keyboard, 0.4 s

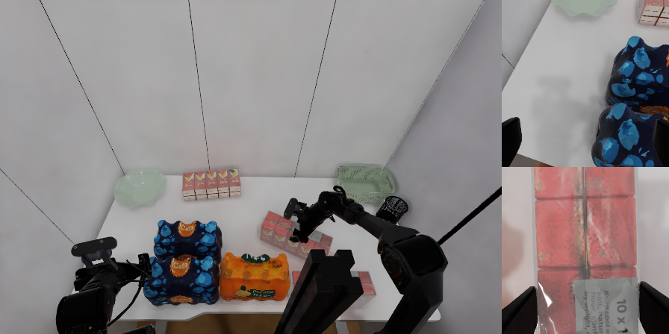R 186 782 456, -31 94 12, 44 2 90, 70. L -296 621 261, -21 73 65, 96 2 29, 99. Camera 891, 2 72 70, 100 -3 0

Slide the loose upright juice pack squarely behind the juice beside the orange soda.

R> d41 s19 q8 x40
